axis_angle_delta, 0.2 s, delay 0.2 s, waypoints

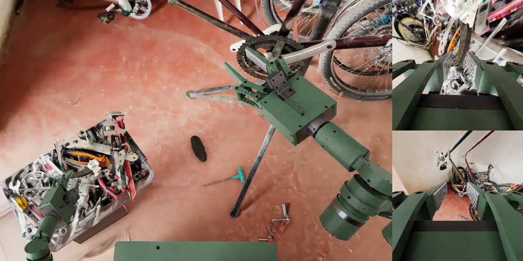R 492 -97 970, 82 50 -29, 56 -81 17, 43. L 428 414 410, 75 6 -66, -59 -39 -71, 30. Camera 54 -4 1557, 43 0 -90, 0 -100 0

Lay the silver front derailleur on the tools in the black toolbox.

right position: 0.0 0.0 0.0; rotation: 0.46 -0.32 -0.83 0.5; gripper: 4.3
left position: -3.3 -0.3 4.8; rotation: 0.74 0.55 -0.39 0.1; gripper: 3.2
